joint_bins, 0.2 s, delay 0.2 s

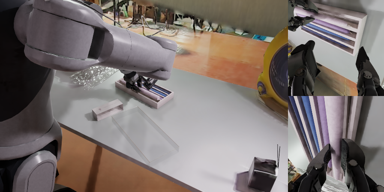R joints -18 -76 -7 -74 127 8 -66, 488 -36 48, 42 -4 -91, -90 8 -42, 16. L joints 13 -61 -5 -53 151 -4 65, 506 119 135, -6 -59 -81, 7 81 -59, 61. Camera -254 -623 665, 66 49 -57, 60 -80 0

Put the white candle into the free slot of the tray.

128 128 128 129 128 129 128 59 128 128 128 128 128 128 128 128
